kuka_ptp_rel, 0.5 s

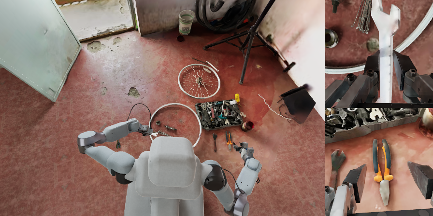R joints -96 58 66 77 18 -17 -40, 292 -618 153, 68 0 -73, 0 -100 0, 58. L joints 17 -33 60 -97 -9 18 37, 336 158 128, 3 -39 -92, -99 12 -9, 17. Camera -21 31 1557, 40 2 -92, 6 -100 0

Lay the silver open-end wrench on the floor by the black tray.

L: PTP_REL {A1 -10.06, A2 -12.18, A3 9.28, A4 1.31, A5 -15.49, A6 15.71, A7 -6.40}
L: GRIP(0.0)
